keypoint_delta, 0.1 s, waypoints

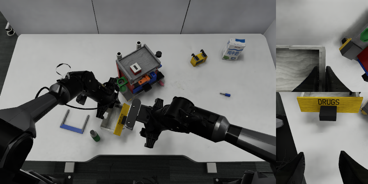R 21 668 200, -33 93 16, 25 -8 97, 44. L -82 739 302, 37 93 7, 31 -19 93, 7. Camera 840, 0 90 43, 100 0 0

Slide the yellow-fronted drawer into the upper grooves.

R499500499500500496502500505 L511495498502499489507496502
